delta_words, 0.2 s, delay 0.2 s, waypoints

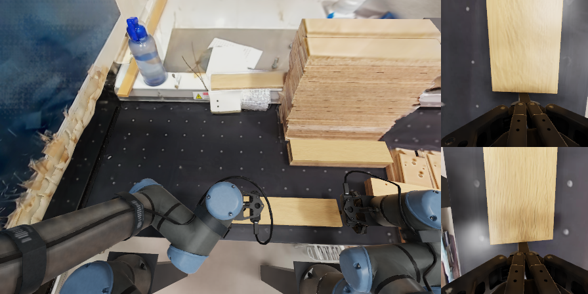R 410 713 136, -4 99 16, 4 -16 99, 0. L 16 713 151, 5 99 15, -3 15 -99, 0. Camera 742, -1 87 49, 100 1 0

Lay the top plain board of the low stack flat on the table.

R left 3 down 2 tipleft 1 close 1 L right 2 down 3 tipnear 1
